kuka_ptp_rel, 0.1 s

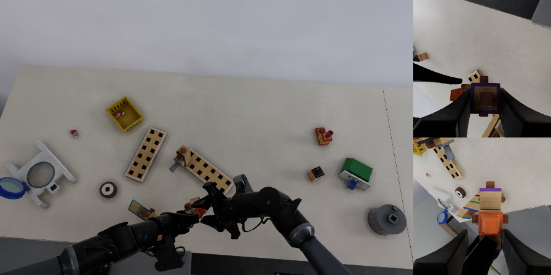R joints 33 81 -47 57 47 37, 188 -21 181, 3 73 -68, -67 -49 -56, 44. L joints -58 73 -40 1 26 105, 164 21 166, 30 -49 -82, -17 82 -55, 31. Camera 71 -36 966, 39 2 -92, 6 -100 0

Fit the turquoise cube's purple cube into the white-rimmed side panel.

R: PTP_REL {A1 -1.44, A2 -1.12, A3 -0.49, A4 -1.06, A5 2.01, A6 0.61}
R: GRIP(44.7)
L: PTP_REL {A1 0.08, A2 0.03, A3 -0.03, A4 -0.11, A5 0.00, A6 0.16}
L: GRIP(0.0)
